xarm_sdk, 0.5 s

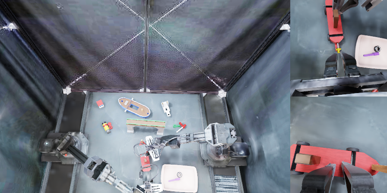R -27 -7 43, -16 47 -87, 95 32 0, 10. L -183 -30 41, 57 -2 -82, 14 -98 11, 9. Camera -222 6 1251, 44 0 -90, 2 -100 1
right.set_servo_cartesian([-27.2, -7.3, 43.1, 179.9, -30.0, 108.7])
right.set_gripper_position(126)
left.set_servo_cartesian([-183.1, -29.9, 41.0, 172.2, -33.7, 12.2])
left.set_gripper_position(121)

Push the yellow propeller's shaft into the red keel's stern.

right.set_servo_cartesian([-24.1, -4.7, 40.1, 179.9, -29.9, 108.5])
right.set_gripper_position(119)
left.set_servo_cartesian([-185.4, -31.2, 32.2, 172.0, -35.9, 13.8])
left.set_gripper_position(0)
